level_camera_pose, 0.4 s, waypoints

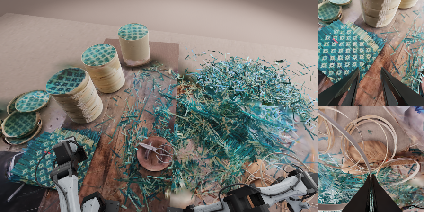R 556 911 118, 7 100 0, -83 6 -56, 3. L -424 855 295, -27 78 57, 90 -1 43, 47. Camera 1111, 0 82 57, 100 0 0
R639728280507600500417506444003 L394714324473578557590499543047

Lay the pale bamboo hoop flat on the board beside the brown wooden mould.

R624728302506600501447504415000 L394714324473578557590499543046
